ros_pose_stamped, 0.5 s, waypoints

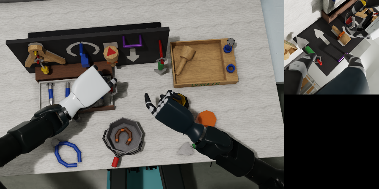R 472 -27 195, 82 47 -34, -13 72 68, 58, tips -5 53 202, 1 123 199, -12 80 139, -35 88 135, -57 99 133. L 530 103 149, 38 -37 -85, 46 -72 52, 15, tips -15 90 186, -7 159 172, 5 111 123, 28 117 119, 51 127 115. Camera 150 28 1231, 30 -2 -95, -6 -100 0
right_pose: {position: {x: 0.4718, y: -0.0269, z: 0.1951}, orientation: {x: 0.119, y: 0.809, z: 0.356, w: 0.453}}
right_gripper: {position: 0.0583}
right_thumb: {thumb_x: -0.0045, thumb_y: 0.0530, thumb_z: 0.2018}
right_index: {index_x: 0.0014, index_y: 0.1234, index_z: 0.1994}
right_middle: {middle_x: -0.0120, middle_y: 0.0803, middle_z: 0.1387}
right_ring: {ring_x: -0.0349, ring_y: 0.0884, ring_z: 0.1347}
right_little: {little_x: -0.0572, little_y: 0.0993, little_z: 0.1335}
left_pose: {position: {x: 0.5297, y: 0.1032, z: 0.1492}, orientation: {x: 0.917, y: 0.288, z: 0.131, w: 0.243}}
left_gripper: {position: 0.0151}
left_thumb: {thumb_x: -0.0150, thumb_y: 0.0903, thumb_z: 0.1864}
left_index: {index_x: -0.0069, index_y: 0.1586, index_z: 0.1722}
left_middle: {middle_x: 0.0049, middle_y: 0.1109, middle_z: 0.1232}
left_ring: {ring_x: 0.0280, ring_y: 0.1169, ring_z: 0.1185}
left_little: {little_x: 0.0512, little_y: 0.1271, little_z: 0.1149}

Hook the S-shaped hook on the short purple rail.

right_pose: {position: {x: 0.4776, y: 0.0231, z: 0.1902}, orientation: {x: 0.022, y: 0.815, z: 0.285, w: 0.505}}
right_gripper: {position: 0.0561}
right_thumb: {thumb_x: -0.0045, thumb_y: 0.0532, thumb_z: 0.2018}
right_index: {index_x: 0.0012, index_y: 0.1222, index_z: 0.1993}
right_ring: {ring_x: -0.0349, ring_y: 0.0884, ring_z: 0.1346}
left_pose: {position: {x: 0.5163, y: 0.0410, z: 0.1409}, orientation: {x: 0.810, y: 0.465, z: -0.072, w: 0.351}}
left_gripper: {position: 0.0000}
left_thumb: {thumb_x: -0.0150, thumb_y: 0.0901, thumb_z: 0.1864}
left_index: {index_x: -0.0069, index_y: 0.1593, index_z: 0.1723}
